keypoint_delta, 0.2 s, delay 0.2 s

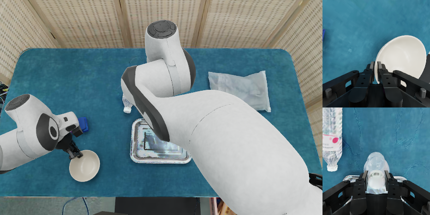R 3 697 341, 1 100 0, 100 -1 0, 29. L -332 817 124, 19 94 -28, 54 -34 -77, 6. Camera 867, 0 93 36, 100 0 0

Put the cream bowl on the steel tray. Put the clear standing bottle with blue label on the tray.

R501499499527500500469500500 L500500500497502505504498496
